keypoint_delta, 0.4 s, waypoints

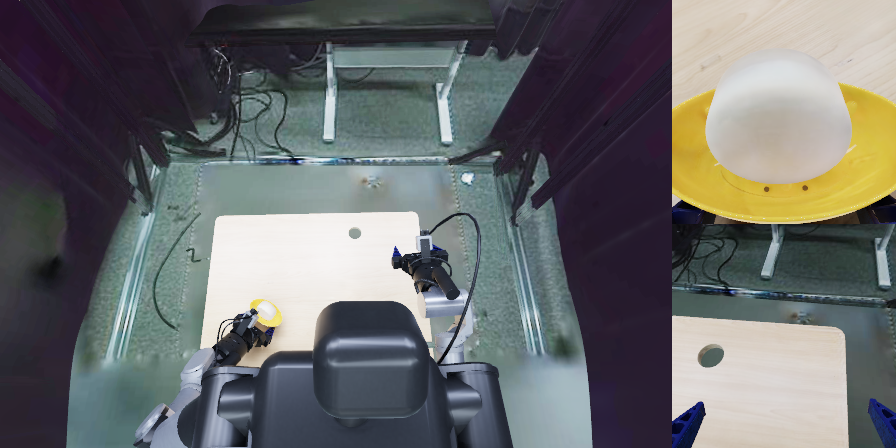R 222 1137 405, -14 57 81, 99 4 15, 103. L -270 1342 215, 43 62 65, 83 1 -56, 78. Camera 1365, -2 92 39, 100 2 0

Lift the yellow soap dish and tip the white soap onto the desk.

L532476504453533512453534466
